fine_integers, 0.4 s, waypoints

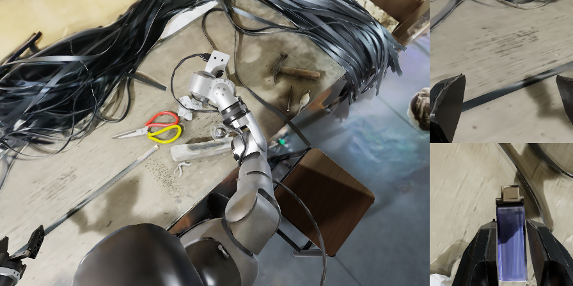R 331 -330 49, 22 -44 -87, -88 -48 1, 23. L 290 276 116, 71 -33 -62, -36 -93 9, 80. Camera 49 -93 711, 22 -18 -96, -63 -77 0
33075,-33020,4917,24104,-14261,6233,2350,29049,27621,11565,25954,-4320,12283,7980

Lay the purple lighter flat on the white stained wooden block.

33750,-28566,5832,27569,-8695,7247,0,29049,27615,11580,25947,-4324,12286,7980
